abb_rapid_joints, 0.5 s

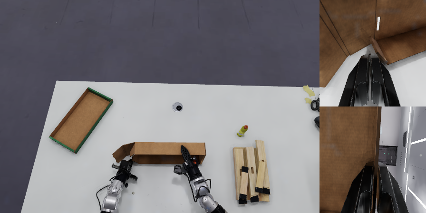R joints -6 -22 35 -21 -71 21 11, 341 -41 147, 93 37 -4, 5 0 100, 3. L joints 7 39 -6 -12 -31 27 -11, 315 189 30, 82 -29 -50, -34 -94 1, 0. Camera 42 37 1137, 45 2 -89, 1 -100 -2
T_ROB_R: MoveAbsJ [-5.9,-21.9,35.0,-21.5,-71.0,21.2,11.4], vmax, fine, tool0;
T_ROB_R: g_MoveTo 2.5;
T_ROB_L: MoveAbsJ [6.8,38.9,-5.9,-11.5,-31.0,27.3,-10.7], vmax, fine, tool0;
T_ROB_L: g_MoveTo 0.0;

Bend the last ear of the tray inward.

T_ROB_R: MoveAbsJ [-5.9,-22.4,35.0,-21.7,-70.4,21.0,12.9], vmax, fine, tool0;
T_ROB_R: g_MoveTo 0.0;
T_ROB_L: MoveAbsJ [10.5,38.4,-5.9,-17.2,-31.0,25.6,-9.1], vmax, fine, tool0;
